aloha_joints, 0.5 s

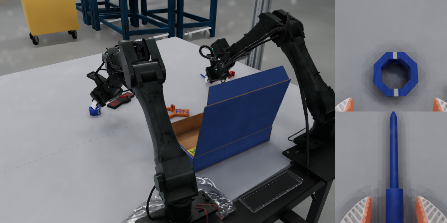R joints 1 133 86 0 6 7, 573 -312 16, 66 -12 -74, -17 -99 1, 36. L joints -8 139 111 -30 -21 -31, 588 234 58, 56 27 -79, 43 -90 0, 63. Camera -404 589 625, 71 -48 -51, -56 -83 0
[-0.138, 2.431, 1.945, -0.526, -0.363, -0.540, 0.70, 0.011, 2.327, 1.502, -0.007, 0.108, 0.117, 0.40]

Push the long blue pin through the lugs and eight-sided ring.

[-0.147, 2.431, 1.894, -0.429, -0.393, -0.533, 0.71, 0.009, 2.326, 1.500, 0.002, 0.104, 0.117, 0.17]
